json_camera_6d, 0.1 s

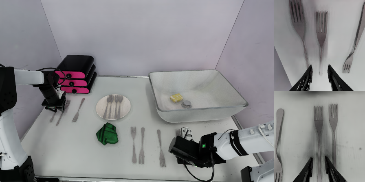R 213 290 680, -1 32 95, 100 4 -1, 27. L -436 111 831, -4 70 72, 100 3 2, 35. Camera 677, 2 -75 -66
{"right": {"position": [0.213, 0.290, 0.680], "rotation": [0.040, -0.946, 0.322, 0.999, 0.040, -0.007], "gripper": 0.027}, "left": {"position": [-0.436, 0.111, 0.831], "rotation": [0.007, -0.716, 0.699, 0.999, 0.030, 0.020], "gripper": 0.035}}

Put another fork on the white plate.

{"right": {"position": [0.215, 0.296, 0.685], "rotation": [0.032, -0.943, 0.331, 1.000, 0.029, -0.013], "gripper": 0.027}, "left": {"position": [-0.430, 0.117, 0.834], "rotation": [0.022, -0.713, 0.701, 0.999, 0.032, 0.000], "gripper": 0.035}}
